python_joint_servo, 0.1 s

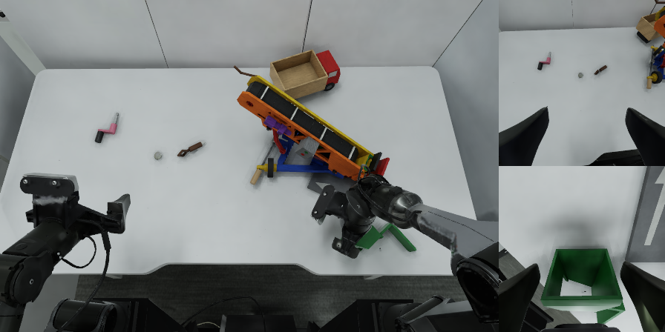R joints 28 95 -36 -8 43 -30, 192 -221 43, -6 -10 -99, 89 -45 -1, 94. L joints -5 35 -37 -3 50 0, 196 272 259, 69 -11 -71, -10 -99 5, 90. Camera 2 -3 847, 40 2 -92, 1 -100 -2
right.servo_j([0.494, 1.650, -0.636, -0.132, 0.754, -0.526])
right.gripper.move(0.094)
left.servo_j([-0.085, 0.613, -0.641, -0.055, 0.881, -0.002])
left.gripper.move(0.090)

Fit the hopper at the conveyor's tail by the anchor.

right.servo_j([0.489, 1.651, -0.615, -0.132, 0.722, -0.529])
right.gripper.move(0.079)
